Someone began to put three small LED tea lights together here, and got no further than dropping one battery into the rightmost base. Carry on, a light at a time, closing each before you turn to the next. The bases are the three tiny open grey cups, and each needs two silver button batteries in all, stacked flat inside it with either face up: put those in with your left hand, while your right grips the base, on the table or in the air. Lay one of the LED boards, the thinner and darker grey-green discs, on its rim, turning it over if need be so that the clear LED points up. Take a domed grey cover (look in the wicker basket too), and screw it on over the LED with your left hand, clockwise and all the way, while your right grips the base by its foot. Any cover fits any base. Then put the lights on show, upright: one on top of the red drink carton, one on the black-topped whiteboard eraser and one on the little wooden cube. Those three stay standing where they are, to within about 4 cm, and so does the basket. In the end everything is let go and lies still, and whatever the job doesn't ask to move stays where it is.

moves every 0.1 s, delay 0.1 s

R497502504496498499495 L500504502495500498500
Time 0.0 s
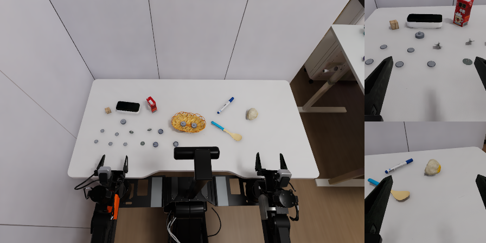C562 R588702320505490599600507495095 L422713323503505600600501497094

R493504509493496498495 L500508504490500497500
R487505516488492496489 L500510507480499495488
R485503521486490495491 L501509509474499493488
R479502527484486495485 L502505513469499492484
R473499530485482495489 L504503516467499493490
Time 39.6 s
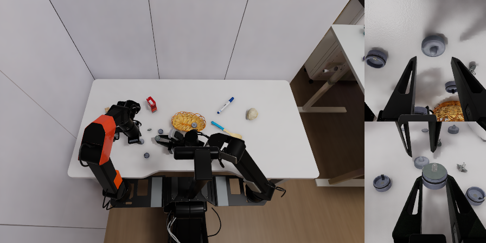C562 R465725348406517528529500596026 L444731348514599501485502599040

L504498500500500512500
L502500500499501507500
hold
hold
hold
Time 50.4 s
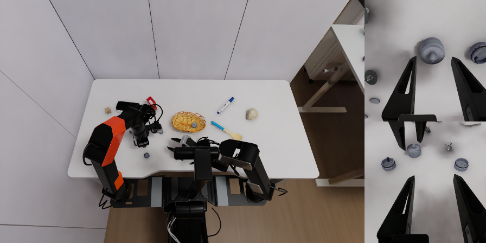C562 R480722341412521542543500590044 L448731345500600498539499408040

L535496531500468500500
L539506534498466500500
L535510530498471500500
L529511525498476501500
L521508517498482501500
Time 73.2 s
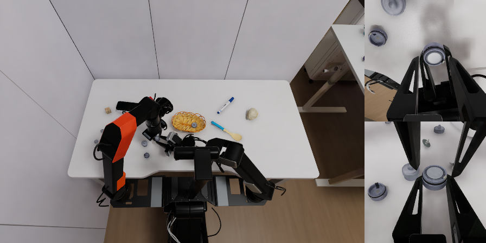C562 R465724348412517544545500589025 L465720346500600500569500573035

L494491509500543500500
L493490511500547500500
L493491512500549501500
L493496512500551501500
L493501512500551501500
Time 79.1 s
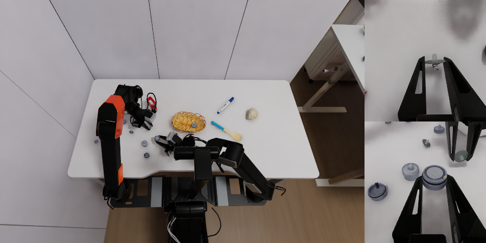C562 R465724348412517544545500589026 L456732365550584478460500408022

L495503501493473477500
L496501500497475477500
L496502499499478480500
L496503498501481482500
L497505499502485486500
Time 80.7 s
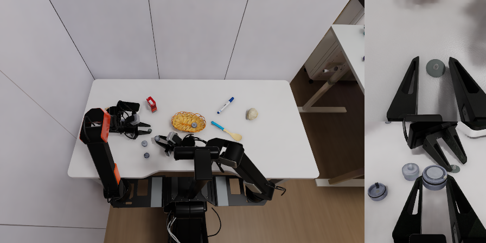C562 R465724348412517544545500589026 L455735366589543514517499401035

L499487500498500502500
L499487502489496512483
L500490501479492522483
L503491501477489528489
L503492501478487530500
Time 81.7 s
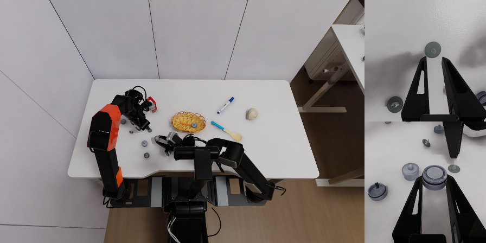C562 R465724348412517544545500589026 L451731365529596503572480433018

L505502500495488519500
L504503500497491514500
L504503500499494511500
L503503500499497506500
L503503499
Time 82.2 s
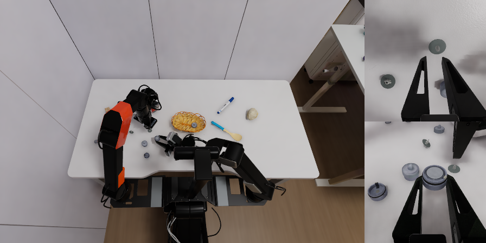C562 R465724348412517544545500589026 L451731365502600501586499450018

L501502500
L501502499
L501502500
L501502500
hold
hold
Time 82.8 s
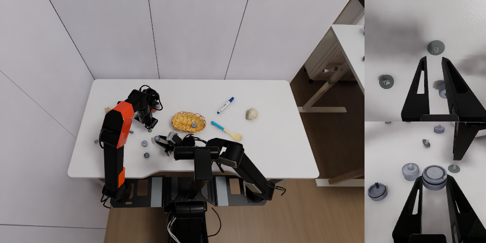C562 R465724348412517544545500589026 L452732365501600500586499450018

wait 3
L501506499
L503511499
L502514498
L502513498
L500510498
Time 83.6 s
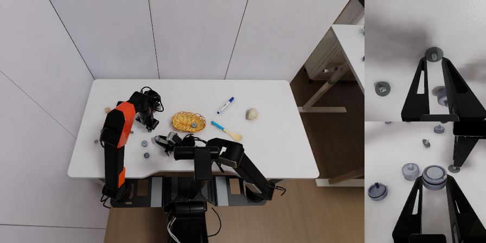C562 R465724348412517544545500589026 L453735365501600500586499450018

L500507499
L500503499500500500482
L500502499500500500482
L500501499500500500493
hold
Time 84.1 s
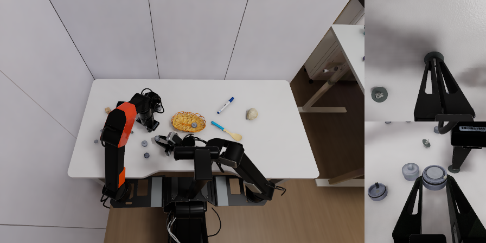C562 R465724348412517544545500589026 L453737365501600500586499450004

hold
hold
L501493497500491500497
L503486495500481500497
L506473491500468499497
L508463490501458499497
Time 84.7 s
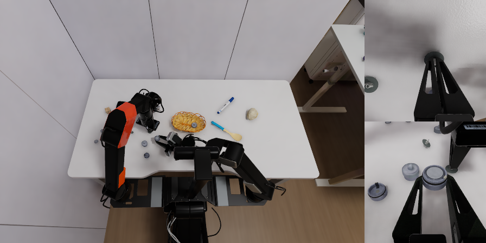C562 R465724348412517544545500589026 L453735363500600498595500469004

L512459484502452499497
L515461479502450499497
L518467473502453499497
L520472471502457499497
L518481474502465499497
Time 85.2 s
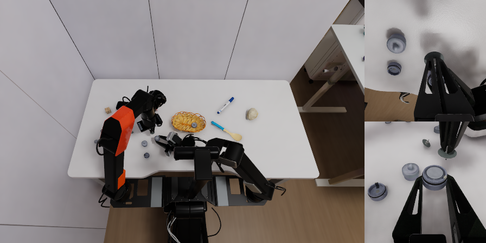C562 R465724348412517544545500589026 L460720352499600499583501555004

L515488480502472499497
L510498489501485499497
L506506494
L503506498
L501501499
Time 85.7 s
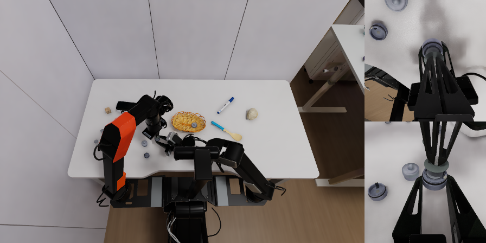C562 R465724348412517544545500589026 L465718346500600500561500579004

hold
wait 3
L499501501
L497504502
L498504501
L498503500
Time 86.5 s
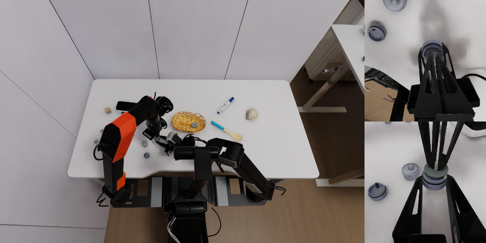C562 R465724348412517544545500589026 L465719346500600500561500579004

hold
hold
hold
hold
L500500501500500500514
L500500501500500500512
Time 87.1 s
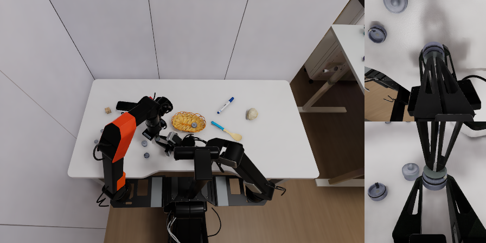C562 R465724348412517544545500589026 L465720346500600500561500579005

L500500500500500500509
hold
hold
hold
L506494503501510499527
L512487506503519498527
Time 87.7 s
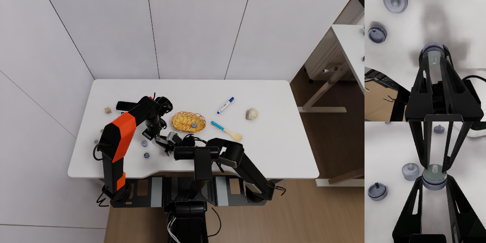C562 R465724348412517544545500589026 L465720346500600500563499577020

L526486512506532497516
L537490515507543497500
L548501520508549498500
L553510523509550498500
L556516523511551499500
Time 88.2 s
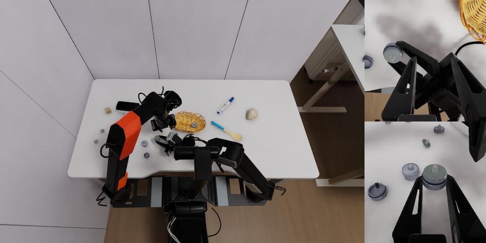C562 R465724348412517544545500589026 L479714354510599510598488519040

L556517523512551500500
L555517522512547502500
L554518522512544502500
L541522517510534502500
L528524512507524502500
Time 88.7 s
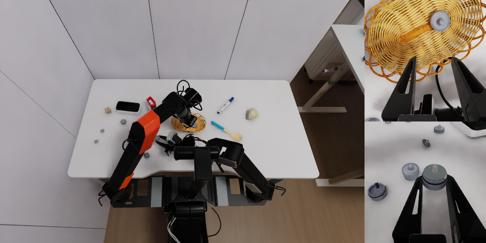C562 R465724348412517544545500589026 L504718366523595520578494437040

L515522506503512502500
L509520503500503501500
L503514500
L501508499
L501503499
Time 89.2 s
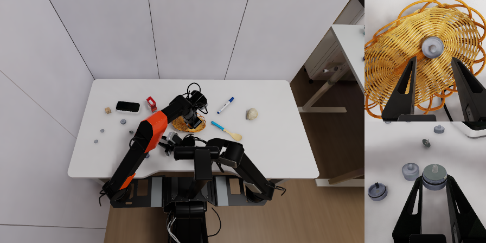C562 R465724348412517544545500589026 L510726369524595520567499426040

L501502499
L501502499
L501502499
L501502499
hold
hold
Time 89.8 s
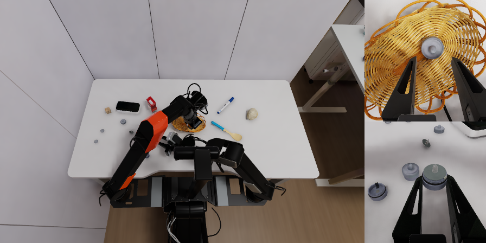C562 R465724348412517544545500589026 L510726369524595520567499426040

hold
L502506502
L504513503
L504516503
L502517502
L500511501
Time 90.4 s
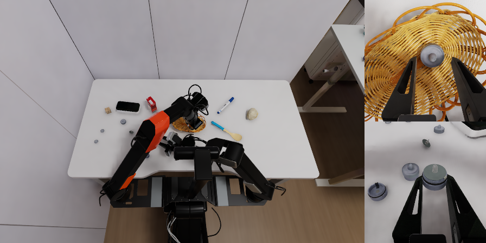C562 R465724348412517544545500589026 L512730370525595520567498426040

L500507500
L499503500
L500501500
L500500500501500500460
L500500500501500500460
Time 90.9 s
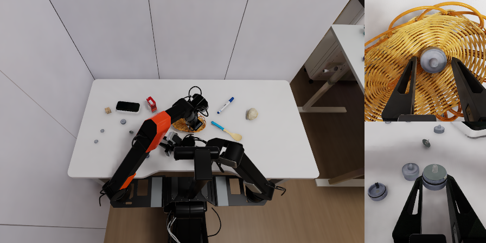C562 R465724348412517544545500589026 L512733370524595520567498426035

L499499500500500500471
L499499500500500500471
L499499501500500500471
L497492499
L495484497
L486466493500494500490
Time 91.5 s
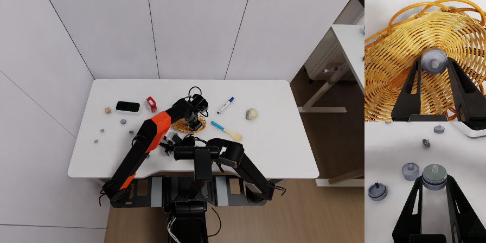C562 R465724348412517544545500589026 L511732369523596519567499425030

L477451489501487500490
L468443487502482499490
L464443486502481498490
L455457482502480499490
L450470480502480499490
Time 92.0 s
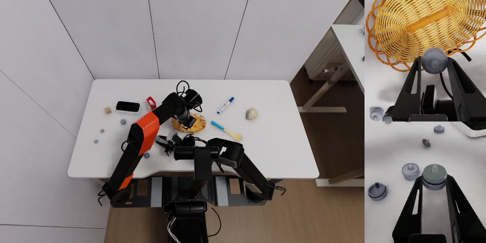C562 R465724348412517544545500589026 L498714363516596523584499445030

L441484474502480499490
L436490472503479498490
L441497473503481498490
L450501477503483498490
L466510484503487498490
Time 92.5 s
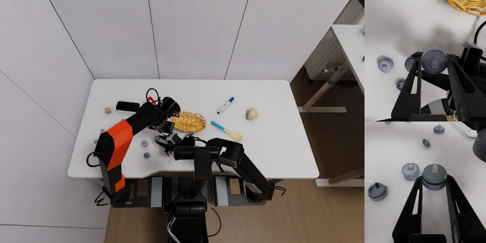C562 R465724348412517544545500589026 L472711351507596528597500477030

L477517489502490499490
L490517494502494499490
L498514497
L501507499
L501502500
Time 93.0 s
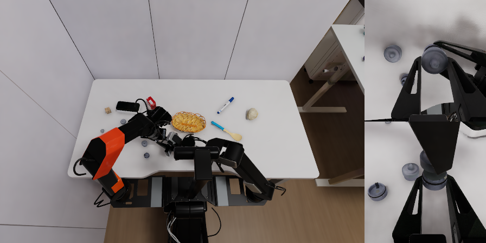C562 R465724348412517544545500589026 L465718347504595530599499490030

hold
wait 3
L500502500
L500505500
L499507499
L499507500
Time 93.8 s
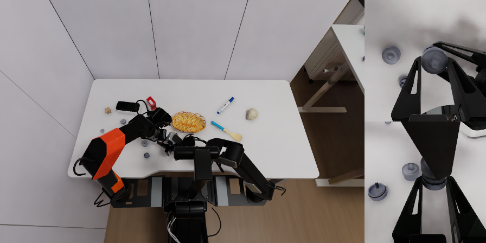C562 R465724348412517544545500589026 L465720347504595531599499490030

L500508500
L500506500
L500507500
L500508500
R500498500 L499508499
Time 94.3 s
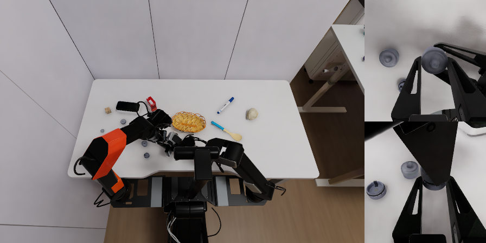C562 R465725348412518544545500589026 L465722347505595532599498489030

R499496500 L499505499
R499495500 L500500500500500500490
R499495500
R499495500
R499495500
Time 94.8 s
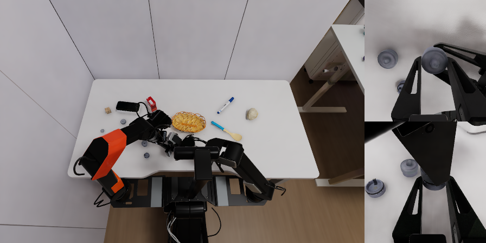C562 R465726348412518544545500589025 L465723347506594532599498489030

R499496500
R499496500
R499497500
R499497500
R499497500 L499499500
R499497500 L499496499
R500498500 L499497499500500500514
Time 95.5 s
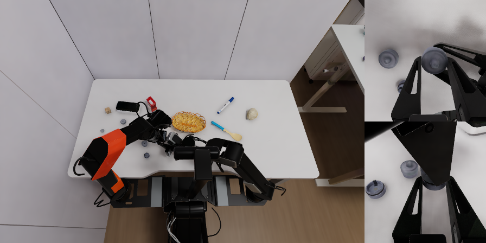C562 R465725348412518544545500589025 L465722347505594532599498490030

L500498500500500500510
L500499500500500500508
R502513500498501496490
R502515500498501496490
R501512500499500497490
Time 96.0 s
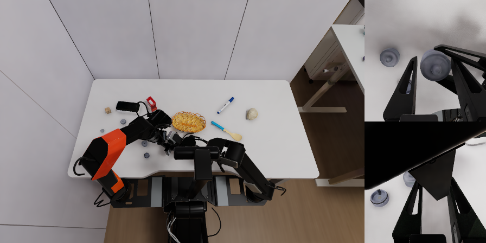C562 R464722348411514544545500589025 L465722347505595532599499490039

R501506500 L500496500
R501504500 L500492500
L500493500497485495500
L501495500495471491500
L500498501492460489500
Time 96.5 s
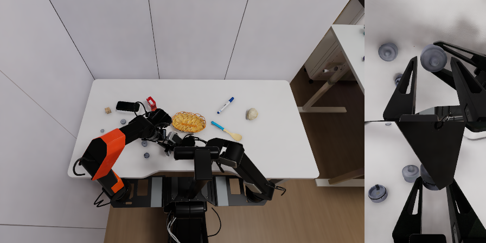C562 R465724348412516544545500589025 L465720346505595530600494504039

L500499501491454489500
L499500502490452490500
L500500502490452491500
L500500502491451493500
L500499502491451494500
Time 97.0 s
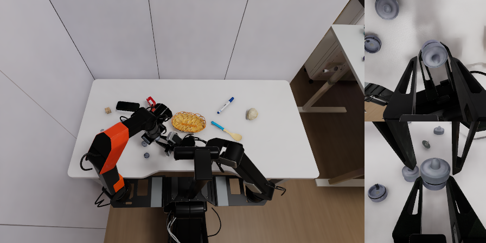C562 R465724348412516544545500589025 L465719345502598518560484578039

L500499501491452495500
L500500502492452496500
L500500502492457498500
L500500501493461499500
L500500502494468500500
